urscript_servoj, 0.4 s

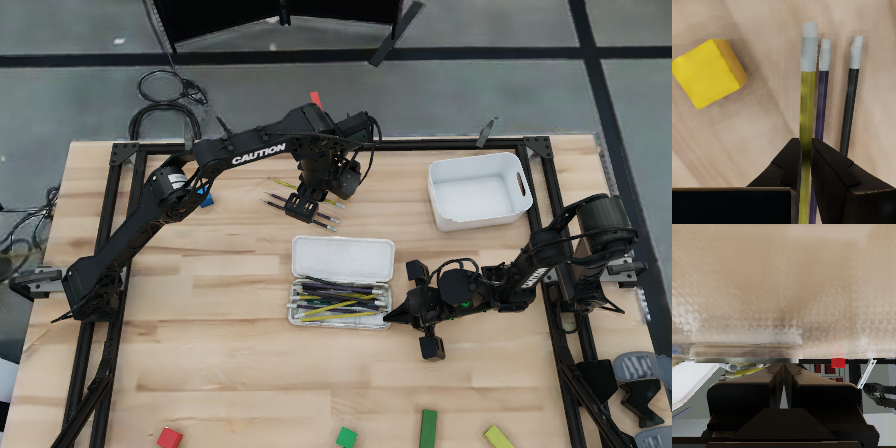R joints 5 106 14 63 1 0, -35 -107 22, -8 87 -49, -100 -9 0, 0. L joints 28 143 130 -77 -1 53, 222 32 57, 0 1 -100, -91 42 1, 5. Camera -302 -3 1035, 42 0 -91, -2 -100 -1
servoj([0.0934, 1.8494, 0.2412, 1.0945, 0.0114, 0.0005]) # right
rq_move(255) # right
servoj([0.4875, 2.4881, 2.2657, -1.3501, -0.0116, 0.9247]) # left
rq_move(238) # left

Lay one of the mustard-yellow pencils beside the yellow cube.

servoj([0.0934, 1.8258, 0.2464, 1.0279, 0.0125, 0.0013]) # right
servoj([0.5015, 2.4967, 2.2614, -1.3409, -0.0148, 0.9526]) # left
rq_move(255) # left
